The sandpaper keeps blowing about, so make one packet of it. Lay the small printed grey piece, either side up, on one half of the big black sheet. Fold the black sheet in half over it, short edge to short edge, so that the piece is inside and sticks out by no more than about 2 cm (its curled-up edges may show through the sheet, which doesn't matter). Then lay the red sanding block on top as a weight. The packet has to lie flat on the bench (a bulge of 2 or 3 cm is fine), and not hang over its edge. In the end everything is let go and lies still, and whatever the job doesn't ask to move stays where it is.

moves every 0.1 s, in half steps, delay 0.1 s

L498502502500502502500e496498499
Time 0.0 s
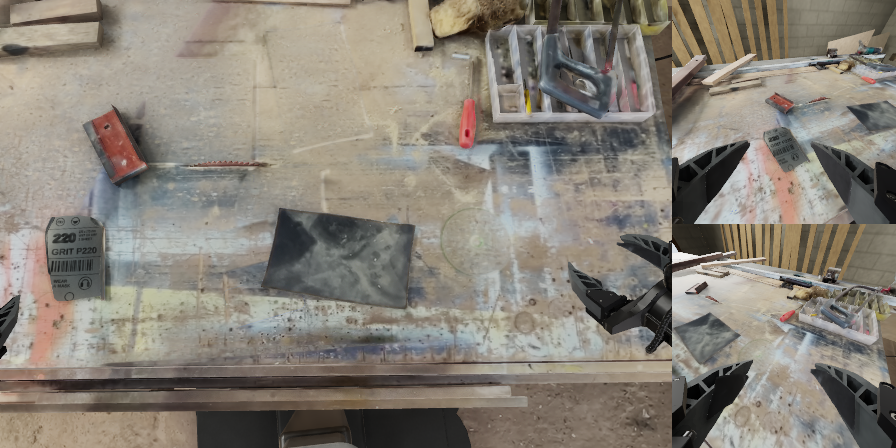C576 R587673284461561569587501549079e571646174 L389669270526558577594501467079e421644159

L493504505498506510500e484494501
L486510510494510521500e469486501
L481514517492516531500e453478502
L480516523491524539500e438468507
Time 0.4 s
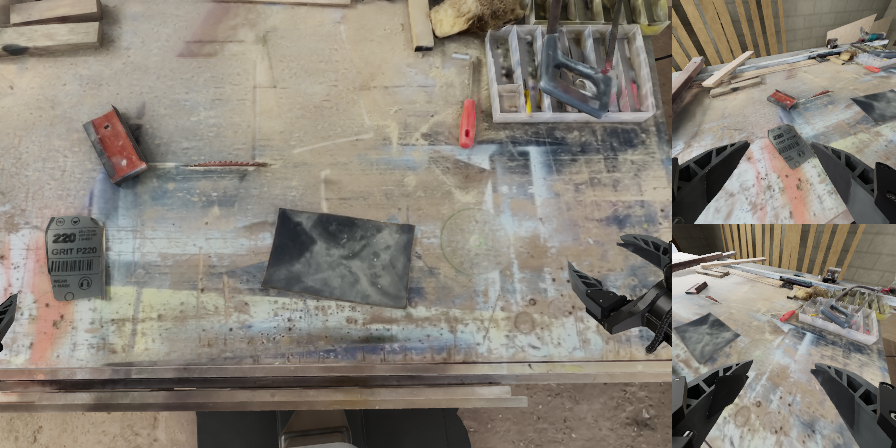C576 R587673284461561569587501549079e571646174 L385671272522565573589517458079e414640160

L477518528490530545500e427460511
L476518534489536551500e417452520
L481518539488544557500e412444527
L488518545489550559500e410436537
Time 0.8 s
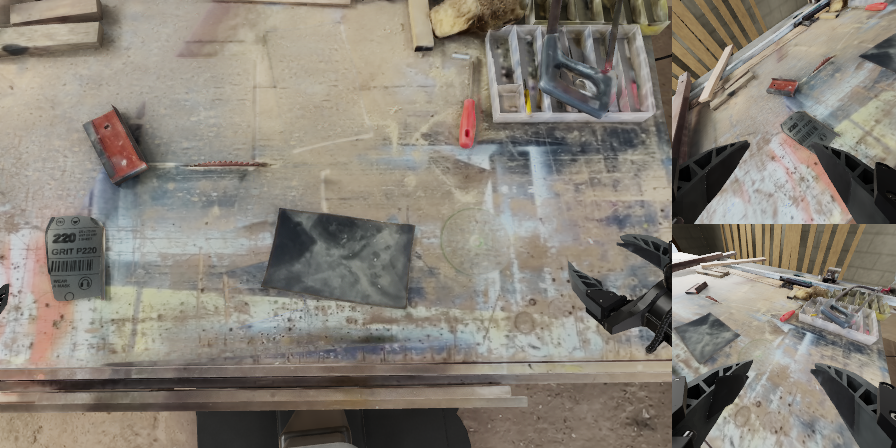C576 R587673284461561569587501549079e571646174 L380674280513577563562543435079e398631165

L497518550489558561500e412430547
L507522552489564561500e416426560
L521524553490570557500e423422569
L535532545488574555500e431422579
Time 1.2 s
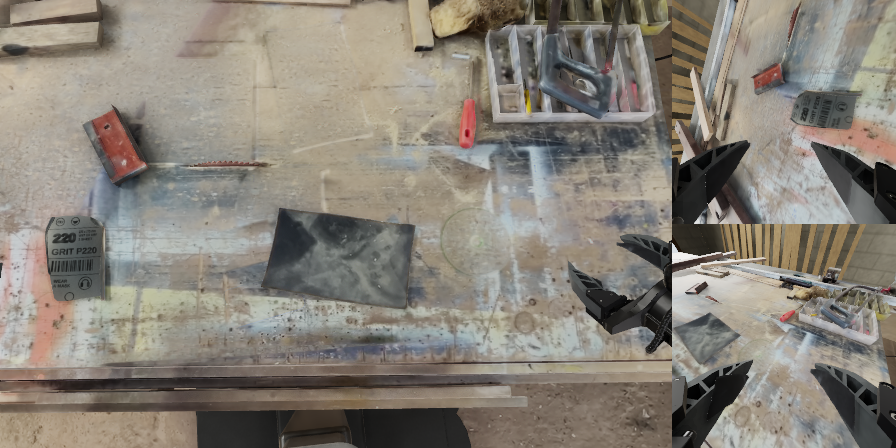C576 R587673284461561569587501549079e571646174 L381677290506583555512554417079e384618175

L546538539487578552500e441422589
L556544528484580546500e452424597
L560550517482580542500e464430601
L560554505481578539500e476436601
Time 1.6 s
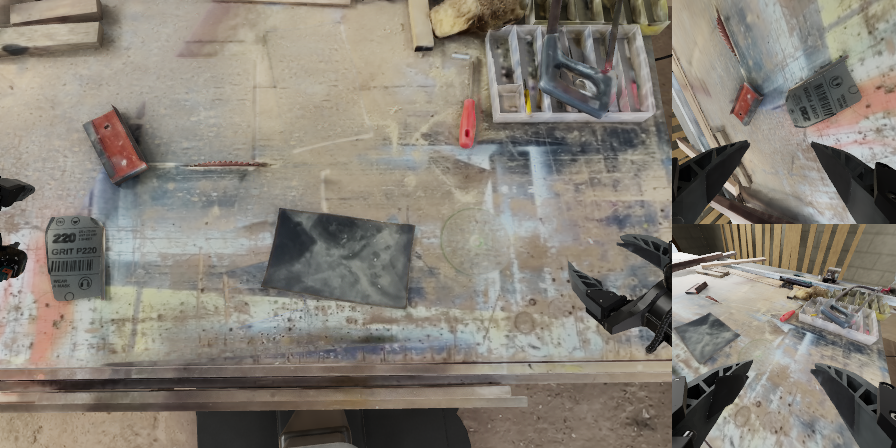C576 R587673284461561569587501549079e571646174 L392684298504589545448540425079e374603194

L559556490480576535500e488442599
L552556481478570531500e497452595
L543552475477564526500e504458590
L532546471478558522500e510462581
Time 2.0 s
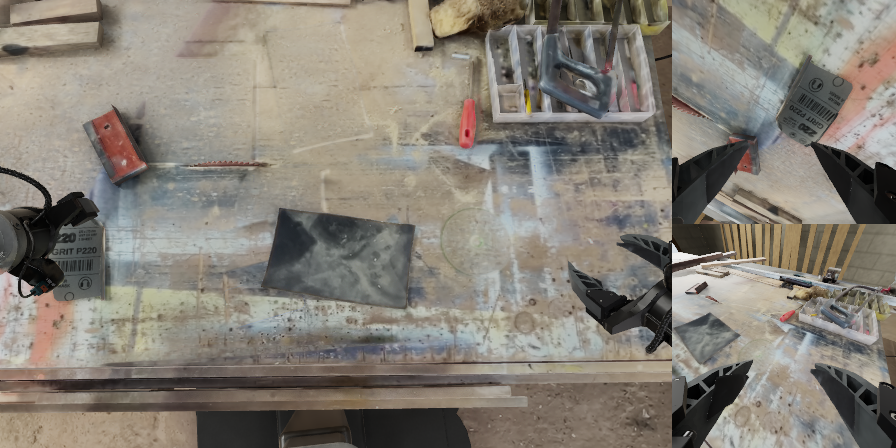C576 R587673284461561569587501549079e571646174 L404696294501596528408512463079e372592214

L523540472480548519500e512472567
L515532472485538516500e513478553
L512524478488528510500e511486539
L505514485493516507500e506492523
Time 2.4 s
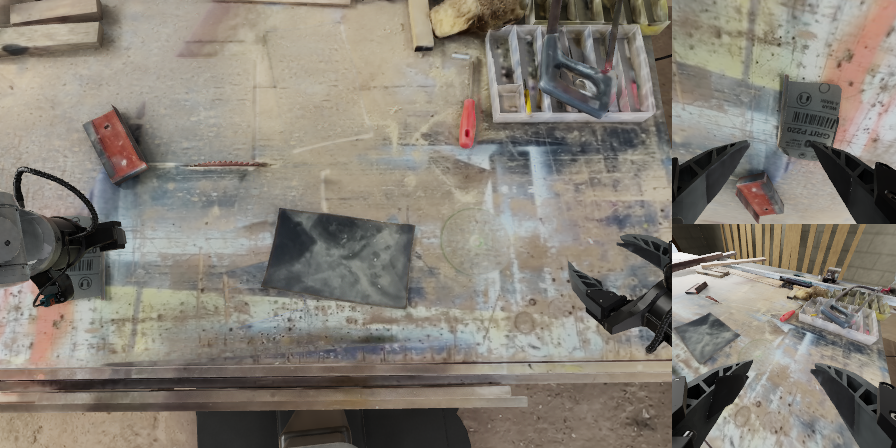C576 R587673284461561569587501549079e571646174 L407701290498598519401501485079e374588224

L501506496497506504500e503496509
hold
hold
hold
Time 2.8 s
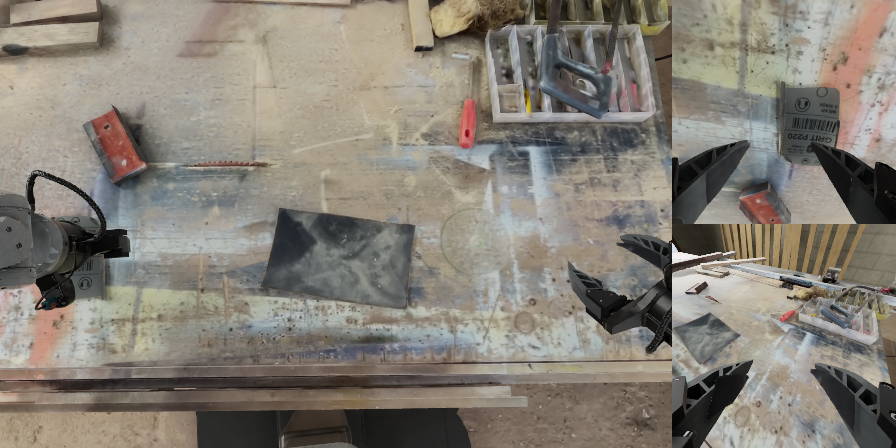C576 R587673284461561569587501549079e571646174 L407702289497598517401500488079e374588226

hold
R488502500500496498460
R476504500501492494460
R469506501501488494461
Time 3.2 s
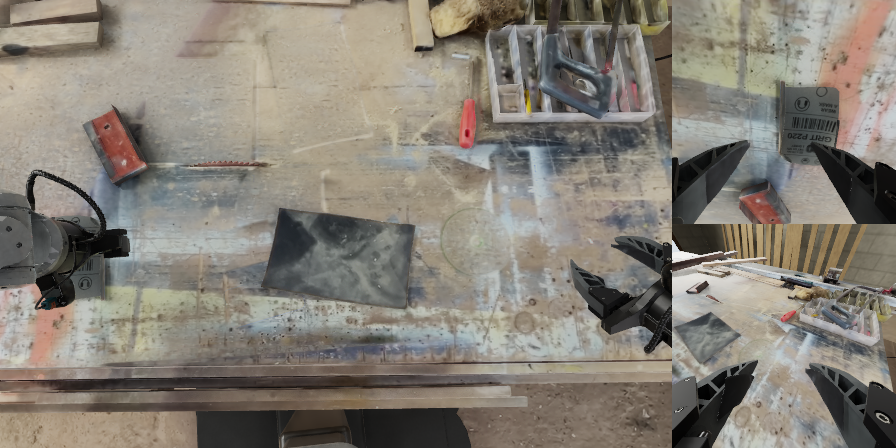C576 R585673284460561568586499551047e571645173 L407702289497598517401499488079e374588226

R469506501503488494481e508484487
R469508501503488492493e511482486
R466510496499488492500
R478506498499492496500
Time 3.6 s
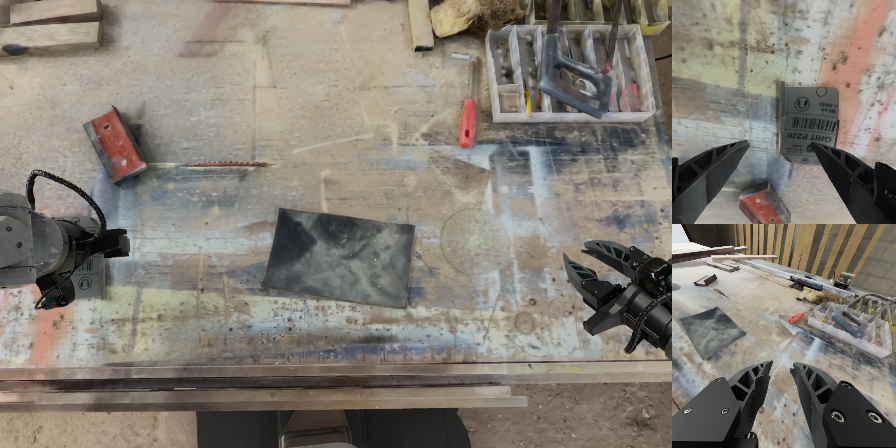C576 R579674284458562566582494557028e572644172 L407702289497598517401499488079e374588226

R478502500501492496500
R474504499503490494500
R469506501503488494500
R469508501501490494500
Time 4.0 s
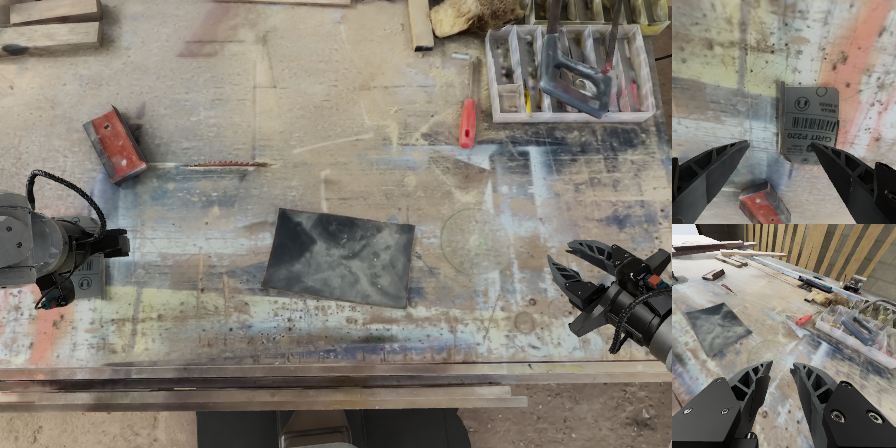C576 R573675284456563564577490563028e572643171 L407702289497598517401499488079e374588226

R469506501501490494500
R467504500501488494500
R480504498501492494500
R478504500503492494500
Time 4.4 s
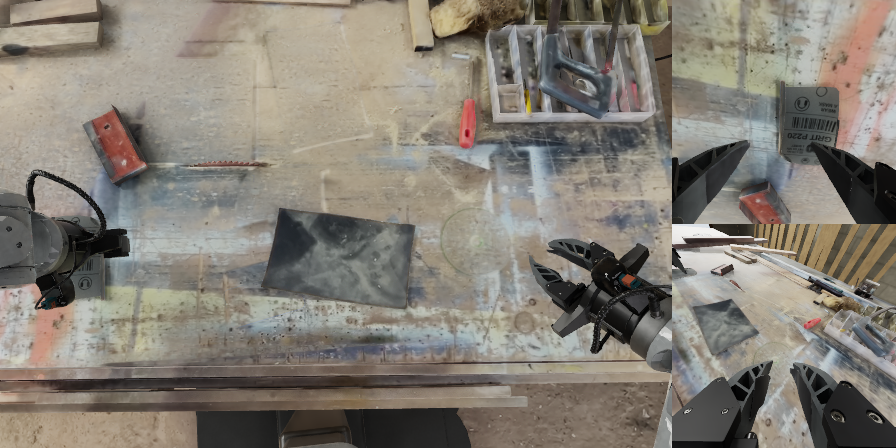C576 R569676284454564562573487567028e572642171 L407702289497598517401499488079e374588226

R474506499501490494500
R468506498501488494500e511492498
R469506501503488494500
R468506498501488494500
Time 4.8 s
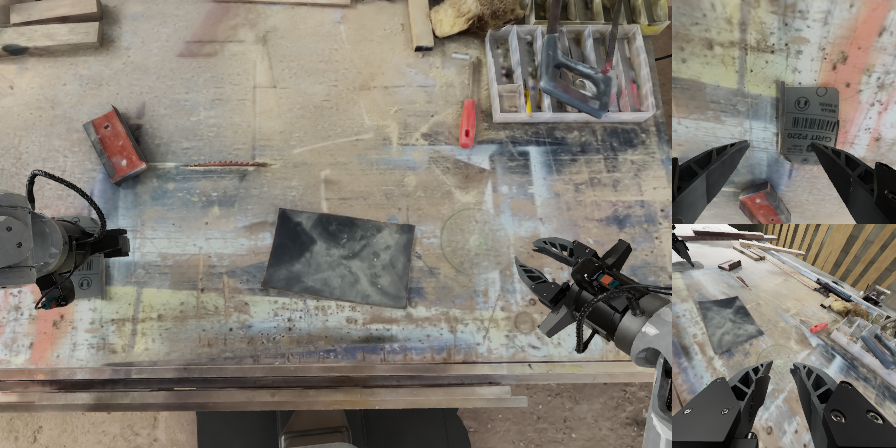C576 R564677284452565560567483572028e573642171 L407702289497598517401499488079e374588226

R467506500501490494500
R478504500501492496500
R478504498501492496500
R476504500501490494500
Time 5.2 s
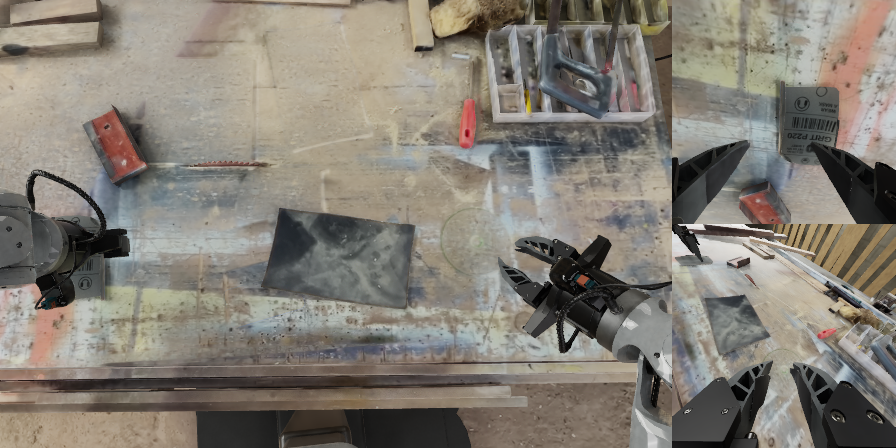C576 R558678284451566557561480576028e575641171 L407702289497598517401499488079e374588226

R467504500503488492500
R467506500503488492500
R467506500501488494500
R469506501501488494500
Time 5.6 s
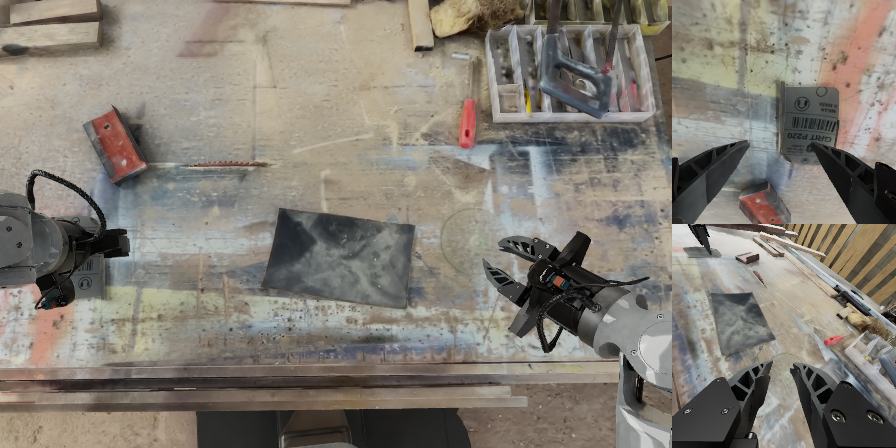C576 R552680284450568554554476581028e576641172 L407702289497598517401499488079e374588226

R480502500503492496500
R478500500503492496500
R473504501503490494500
R467504502503488494500
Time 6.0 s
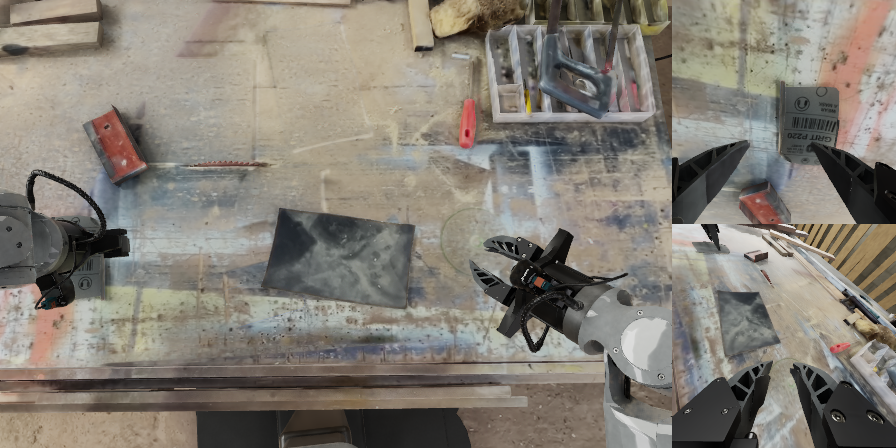C576 R548681284449569552548473583028e578641173 L407702289497598517401499488079e374588226

R467504502503488494500
R467502502503488494500
R467502500503488494500
R477502502501492496500
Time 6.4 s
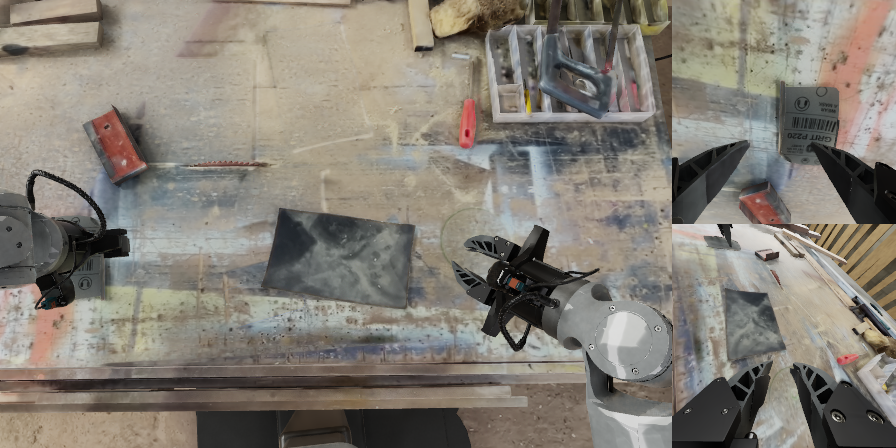C576 R542682284448570549541470586028e580641175 L407702289497598517401499488079e374588226

R477502502501494496500
R475502502503490494500
R467502500503488492500
R469504503503488492500
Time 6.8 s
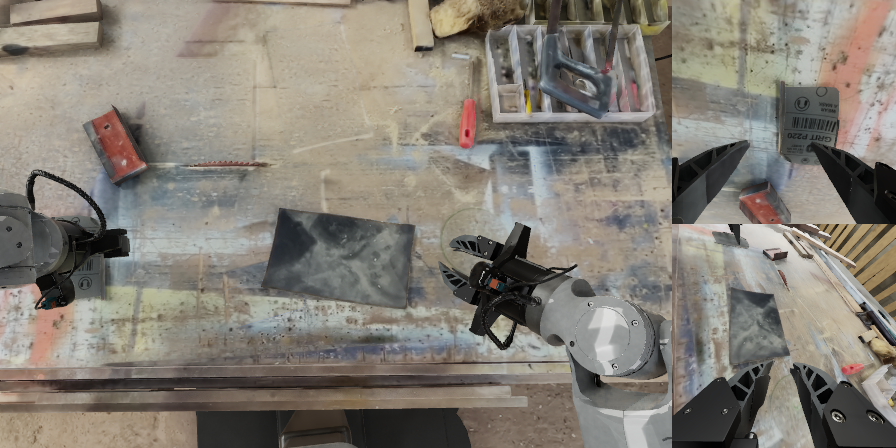C576 R537683285448572546534467588028e582641177 L407702289497598517401499488079e374588226

R465502502503488494500
R469504503503488494500
R477500502503492496500
R477500502503492496500
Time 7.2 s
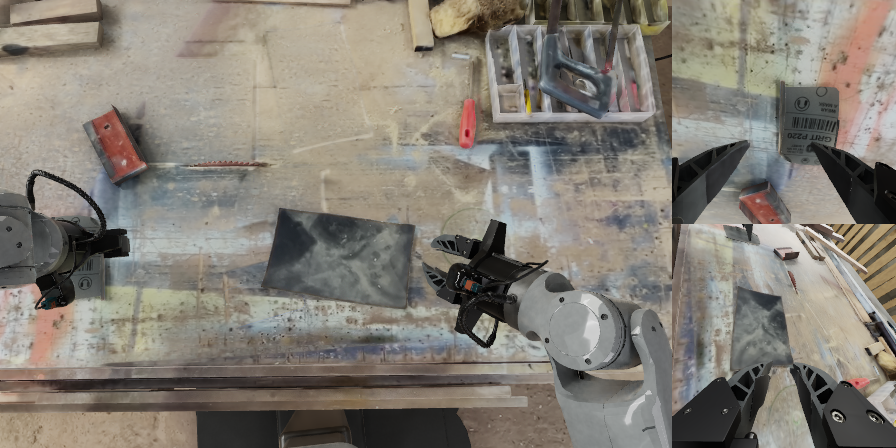C576 R532684285448573544527465590028e584642181 L407702289497598517401499488079e374588226

R473502501503490494500
R469504503503488494500
R469504503503488494500
R469504503503490494500
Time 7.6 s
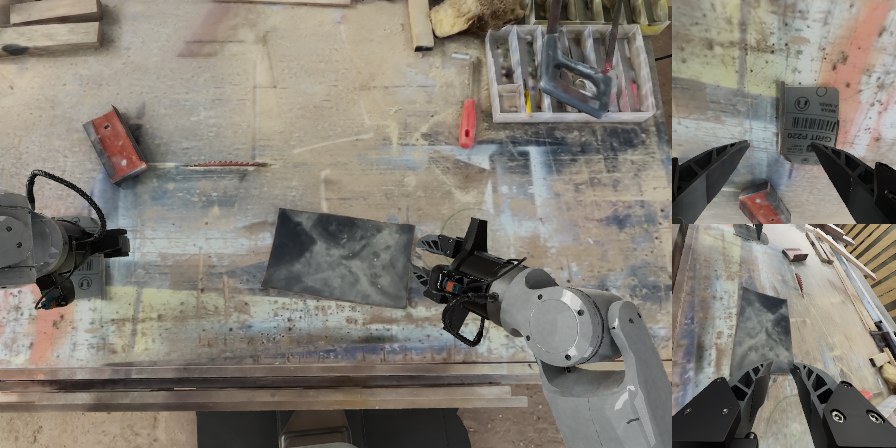C576 R527685285448575541519463591028e586642184 L407702289497598517401499488079e374588226

R469504503503490494500
R477500502501492496500
R477500502501492496500
R473502501503490494500
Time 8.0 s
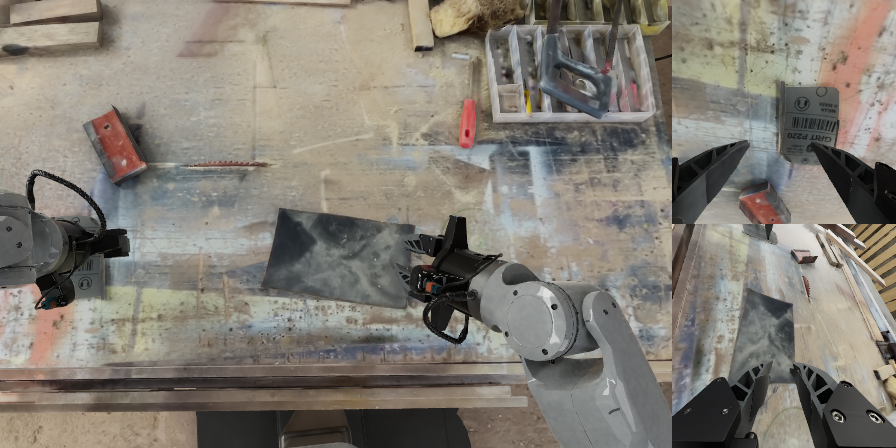C576 R523686285448576539513462591028e588643189 L407702289497598517401499488079e374588226

R469504501503488494500
R469504501503488494500
R469504503503488492500
R469506501501488492500
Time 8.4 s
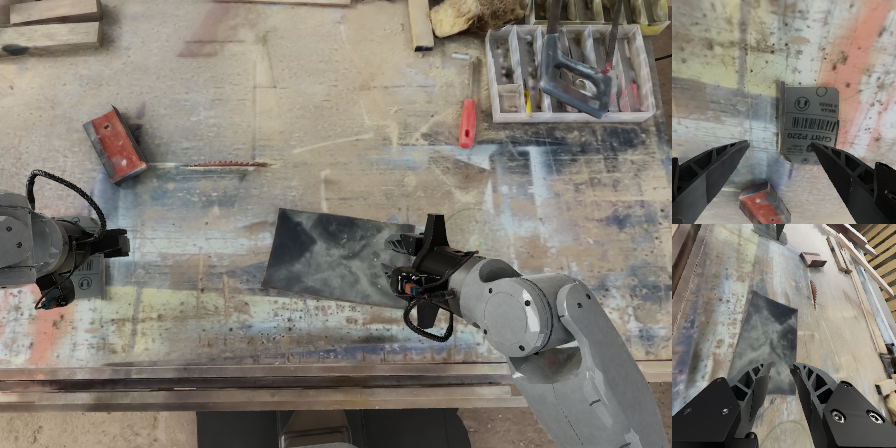C576 R517687285449578537504459591028e589645194 L407702289497598517401499488079e374588226

R480502500501492496500
R479502502501492496500
R475506502503490494500
R471506503503488494500
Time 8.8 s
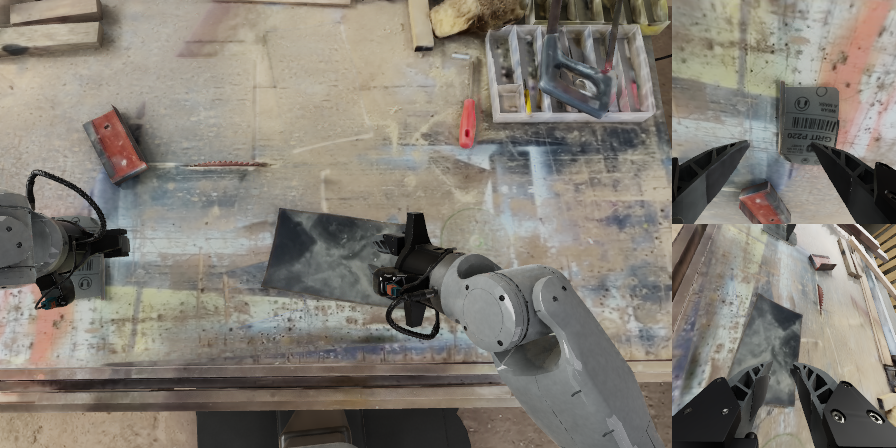C576 R511688285449579534495458591028e589647201 L407702289497598517401499488079e374588226

R471506501501490494500
R471506503503490494500
R469504503503488494500
R480504500501492496500
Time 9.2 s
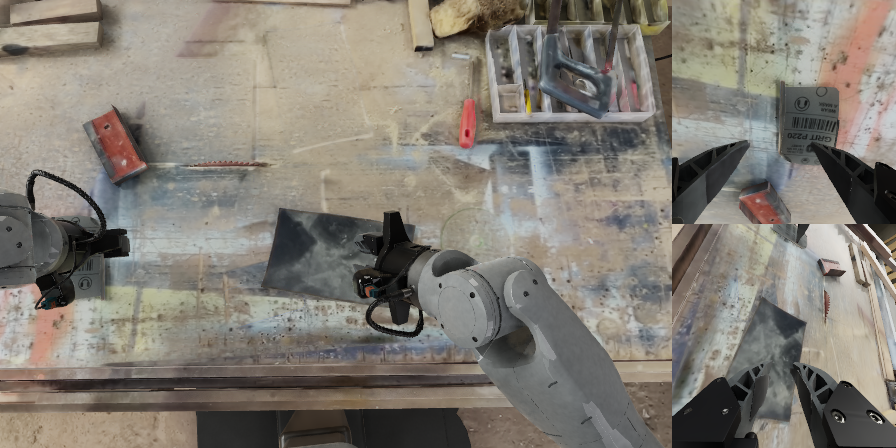C576 R506689285450581531488458590028e588649206 L407702289497598517401499488079e374588226

R479502504501492496500
R475506502501490494500
R469504503503490494500
R467504502503490494500
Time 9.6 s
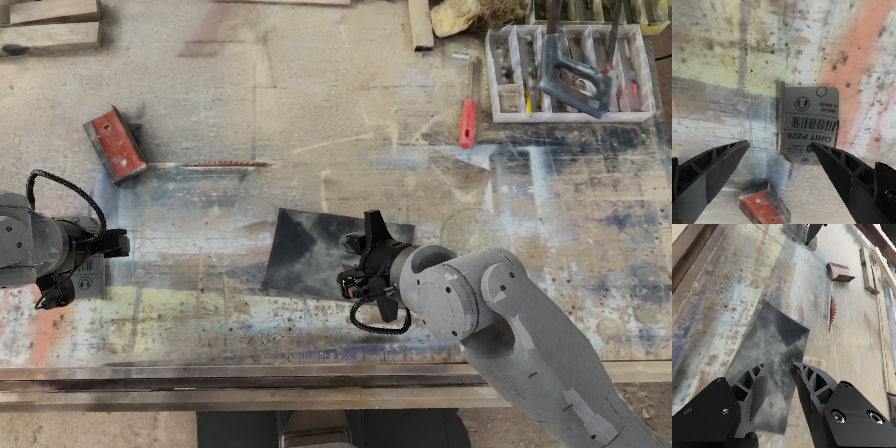C576 R501690285452583529480457588028e586651212 L407702289497598517401499488079e374588226

R467504502503488494500
R469504503503488494500
R479502502501494496500
R479502502501494496500e496500534
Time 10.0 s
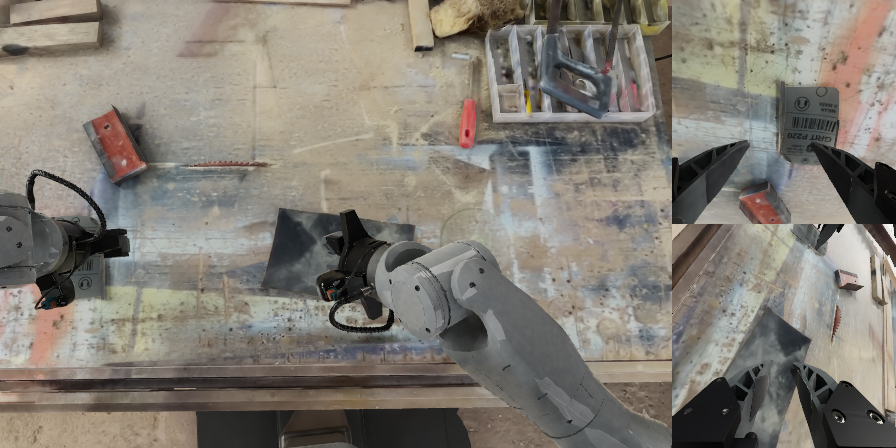C576 R496691285453584527473457586028e584653217 L407702289497598517401499488079e374588226

R475504504503490494500e495500540
R471506503503488492500
R469506503503488492500
R469504503503488494500
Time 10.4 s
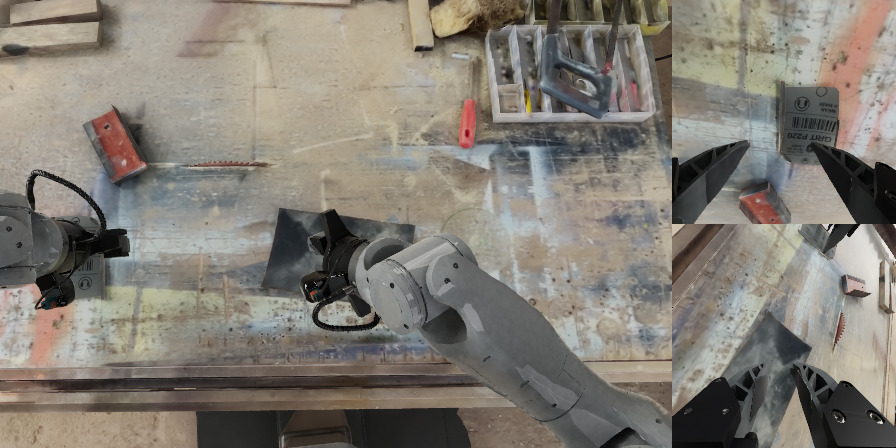C576 R491692286455586525465457583028e582654224 L407702289497598517401499488079e374588226

R469504503501488494500
R479504502501494496500e498494536
R479502502503494496500e499492538
R479506504503490492500
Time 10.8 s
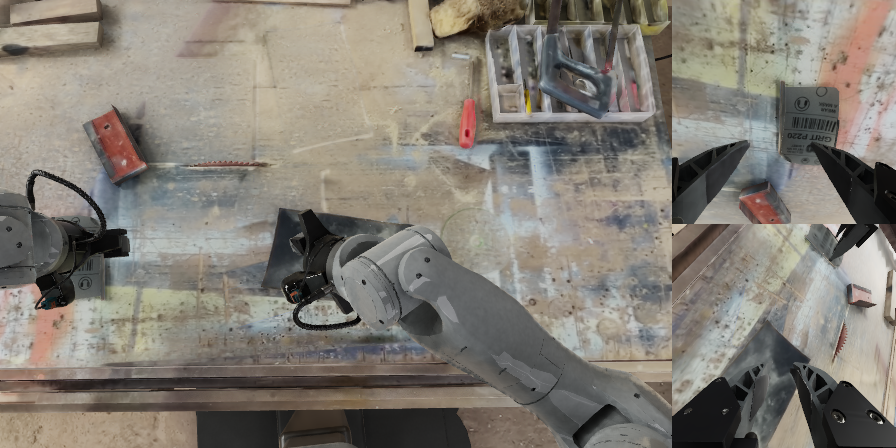C576 R486693286456587523459457581028e578654230 L407702289497598517401499488079e374588226

R471506503503488492500
R469504503503488494500
R469504503501488494500e484494544
R469504503501490494500e483490548
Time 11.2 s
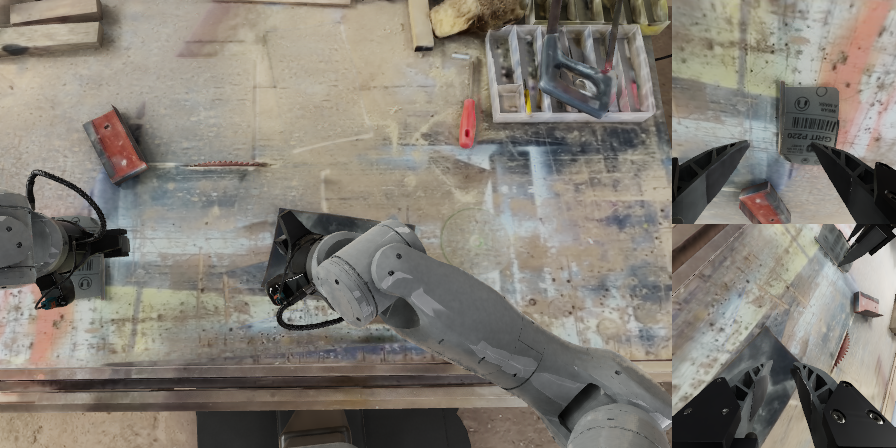C576 R481694285458588521451459577028e575654236 L407702289497598517401499488079e374588226

R481502507503492494500
R479502502503492496500
R475504502503490494500
R469506501503490494500e480488543
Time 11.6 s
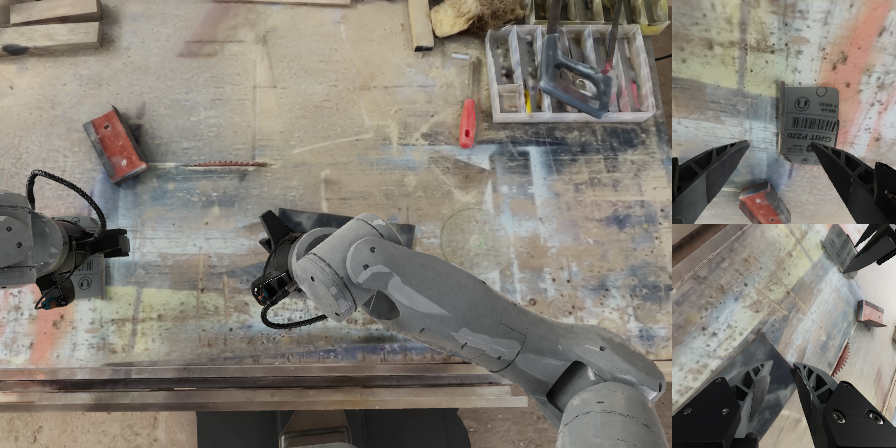C576 R475695286460590519444459572028e571653244 L407702289497598517401499488079e374588226

R469506503503490494500e481484547
R474504508503488492500
R471504505501488492500
R479502502501492494500
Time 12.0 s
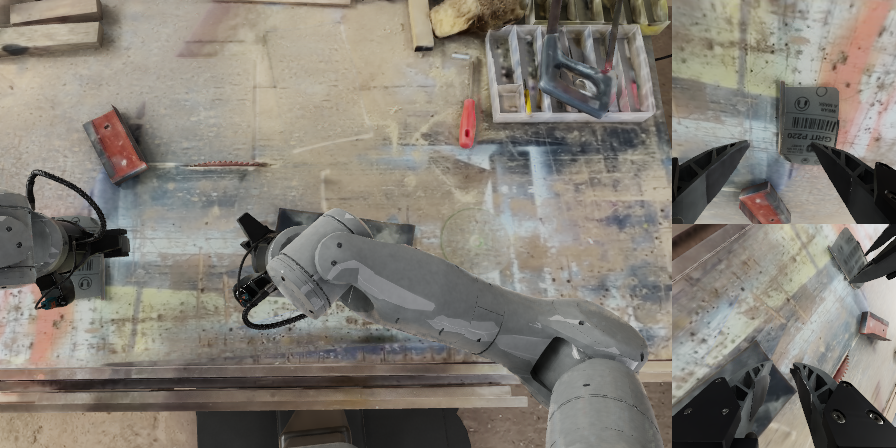C576 R470696286463591518437461568028e568651250 L407702289497598517401499488079e374588226

R479502502503492496500e486484534
R475506502503490494500e483480540
R475506506503490492500
R471504503503490492500
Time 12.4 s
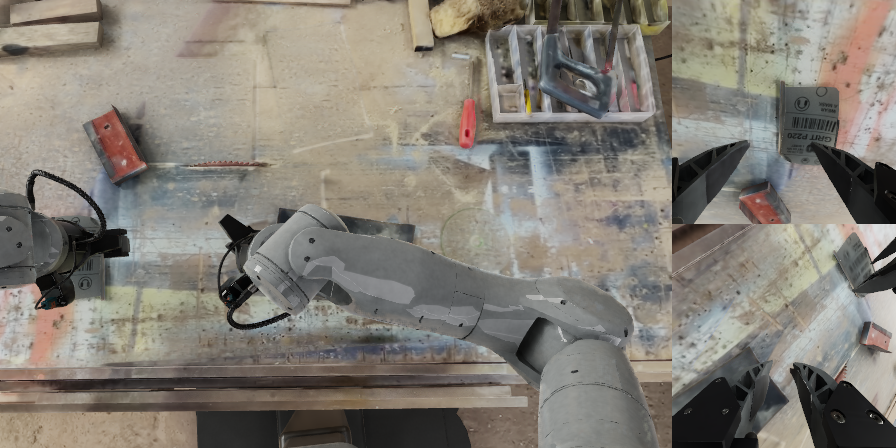C576 R466697286465592517432463563028e563649256 L407702289497598517401499488079e374588226

R471504503503488492500
R469504503503488494500e471478537
R479504504503494496500e484474534
R482502507503494494500
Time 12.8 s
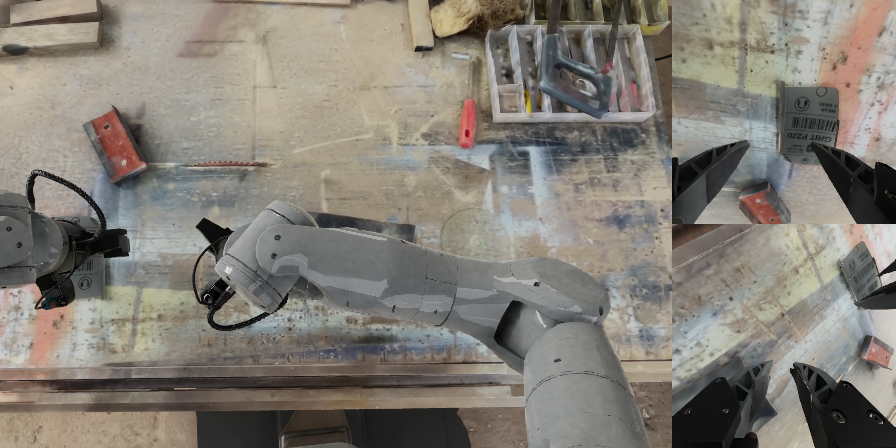C576 R460698286467593516427464558028e557647261 L407702289497598517401499488079e374588226

R477504504503490494500
R469504503503488494500
R471506503501488492500e464476530
R471506503501490492500e463470534
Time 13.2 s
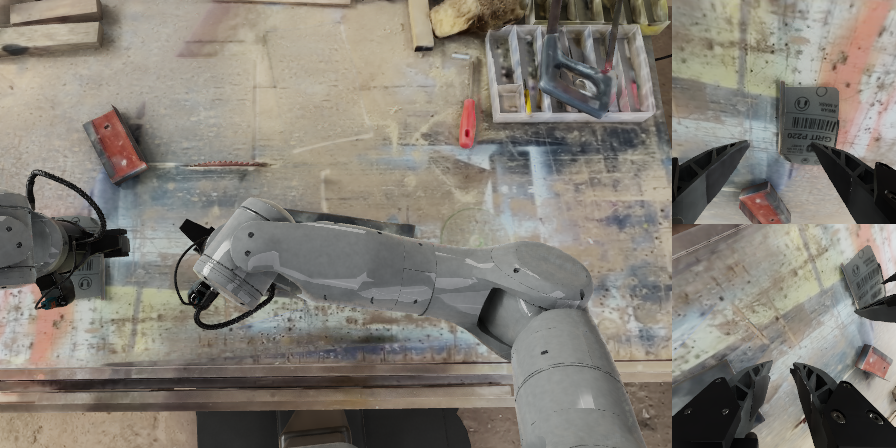C576 R454699286471595514420468551028e551644266 L407702289497598517401499488079e374588226

R472504509505490493500
R481502505503492496500
R479502502503492496500
R477504502503492494500e468476521
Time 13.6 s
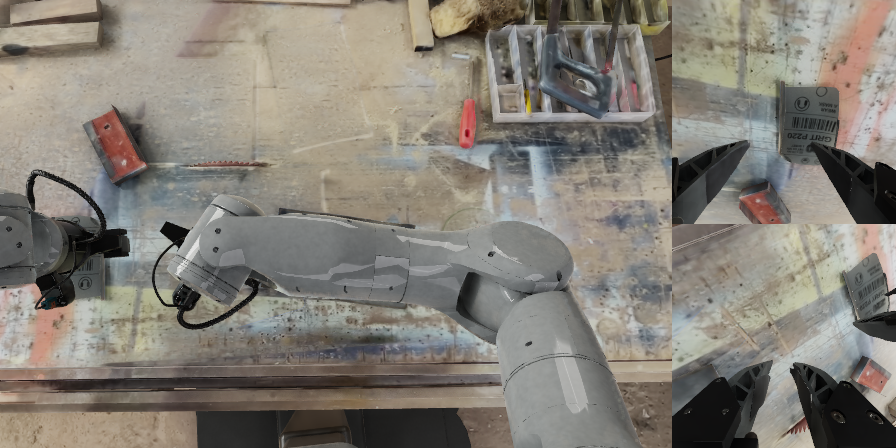C576 R450700287473595514416470546028e544640270 L407702289497598517401499488079e374588226

R469504501503490492500e461470524
R472504507503488492500
R471504505503488492500
R471506505503490492500
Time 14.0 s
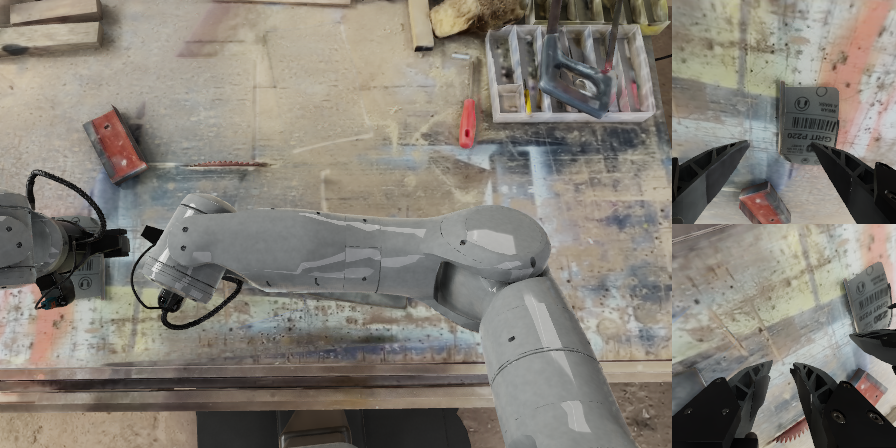C576 R444701287477596514412473538028e538636272 L407702289497598517401499488079e374588226

R479504502503494496500
R481504503503494496500e475476514
R477504504503490494500e467470514
R484500507503492494500
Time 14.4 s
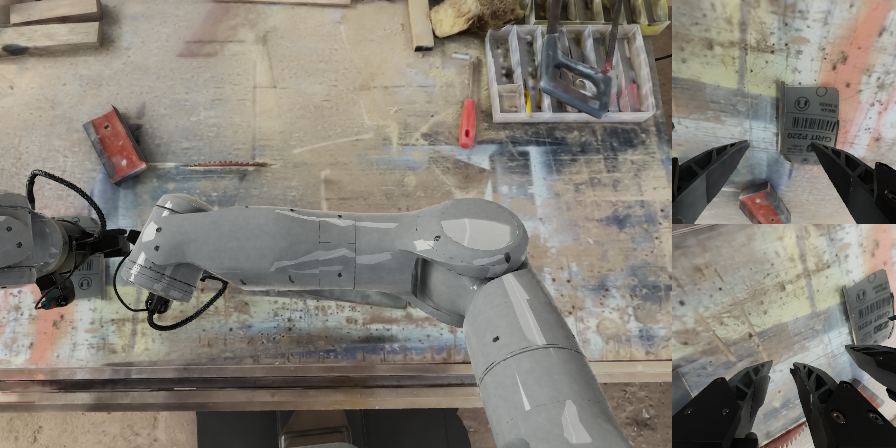C576 R440702287479597513409475534028e533634273 L407702289497598517401499488079e374588226

R495500505
hold
hold
hold
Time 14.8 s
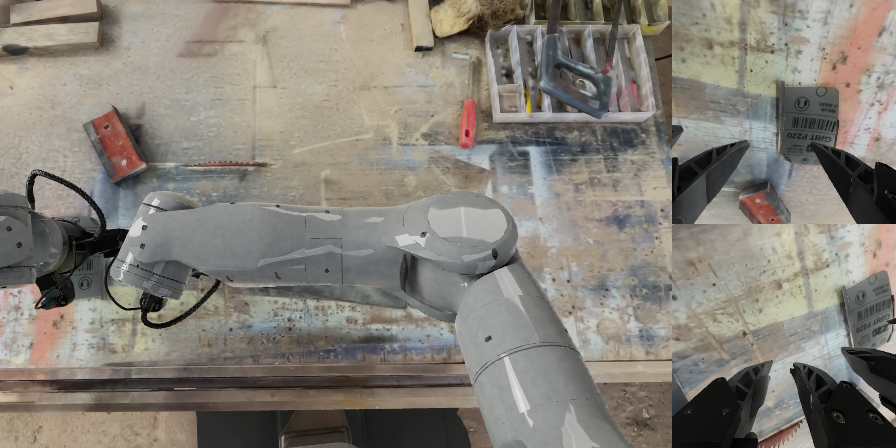C576 R440702287479597513409476533028e531632274 L407702289497598517401499488079e374588226

R502500502502498500500e502496502
R510500512507494497500e506488509
R522498524513488496500e515474519
R536498535518480493500e526460527
R555500546522476490500e535446533
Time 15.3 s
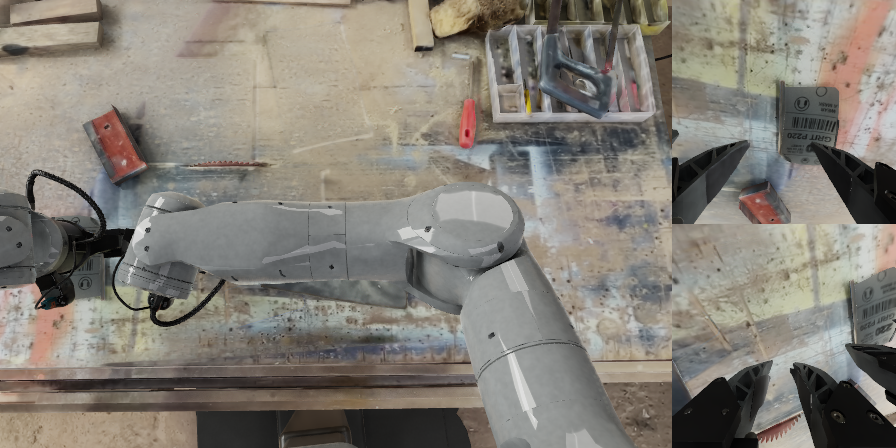C576 R445702292481596520405477521028e535625278 L407702289497598517401499488079e374588226

R571500555525472486500e540432536
R593500561524470482500e549418535
R614500565520472477500e553406532
R639498565517474475500e561398525
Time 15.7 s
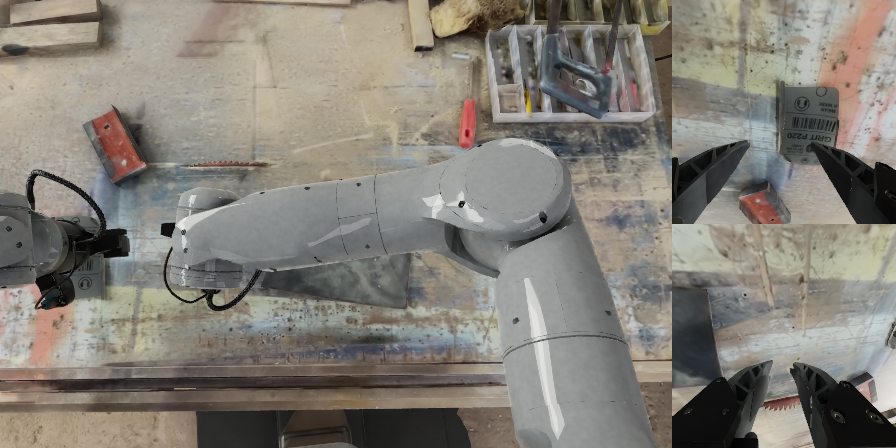C576 R460703302486595529401486500028e543612283 L407702289497598517401499488079e374588226

R659494563513478474500e566390516
R679488556507484473500e570384504
R692482542501490474500e570382492
R696474527496496475500e573384479
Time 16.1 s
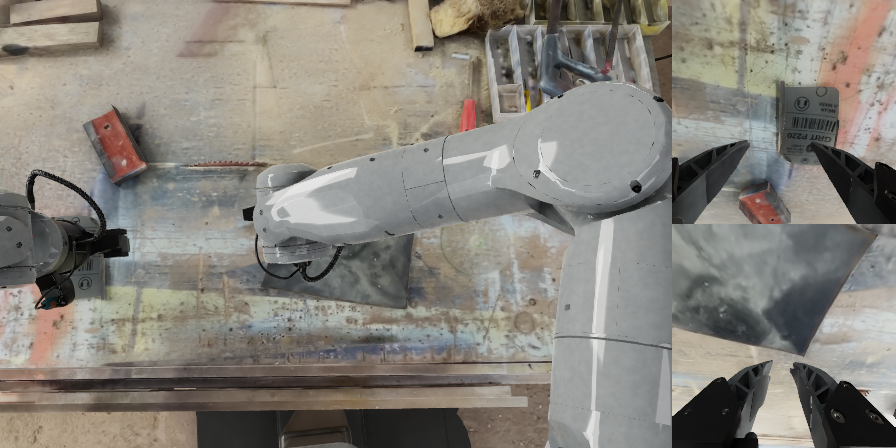C576 R494702311499595532401503487028e556592284 L407702289497598517401499488079e374588226

R696468507489504480500e573390466
R686462484486512485500e573398456
R668460467485516491500e571408446
R641462448482520499500e565420441
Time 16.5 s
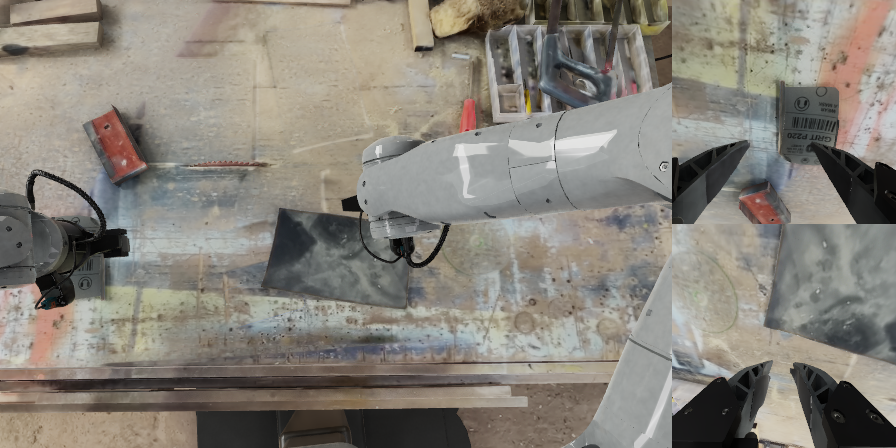C576 R534695306511597519401513493028e571571276 L407702289497598517401499488079e374588226

R613466435481522505500e562432438
R586470430482522509500e556446437
R559474429483522513500e549458440
R538478436487520514500e542468447
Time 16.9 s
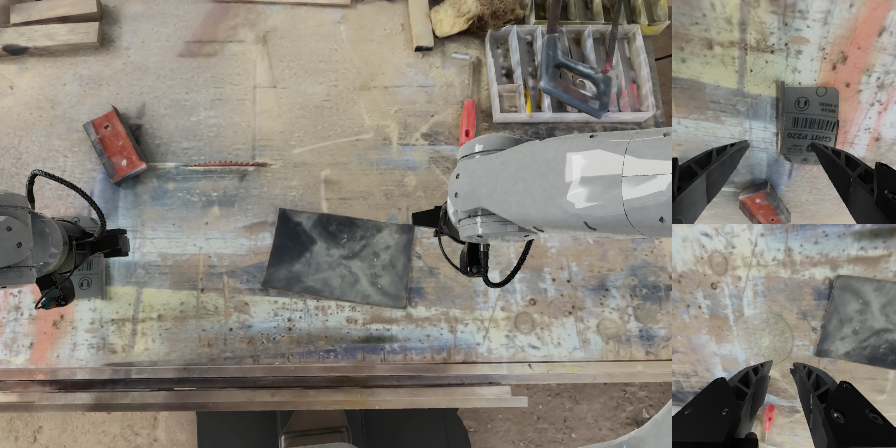C576 R549690293506600505400506507028e581560265 L407702289497598517401499488079e374588226

R522484445490516512500e532478455
R510488457492512511500e524486468
R502492476495506507500e514492480
R500496490e506496491
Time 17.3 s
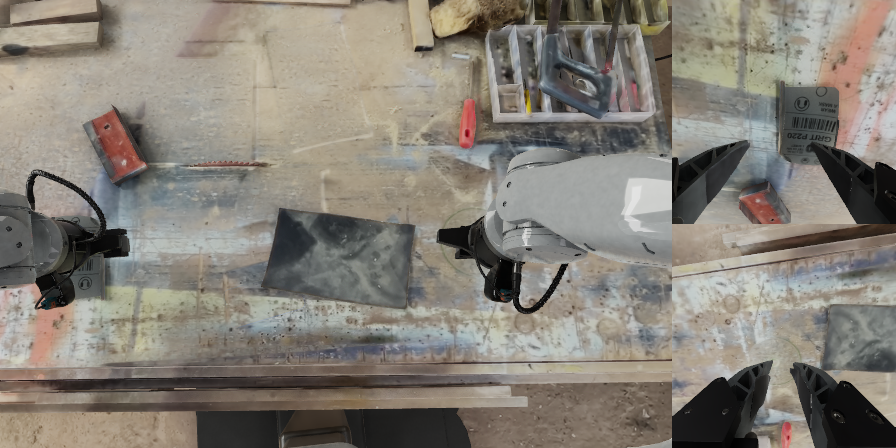C576 R552688286501600500401501513028e585557259 L407702289497598517401499488079e374588226

hold
hold
R496500497
R497500495
R498500498
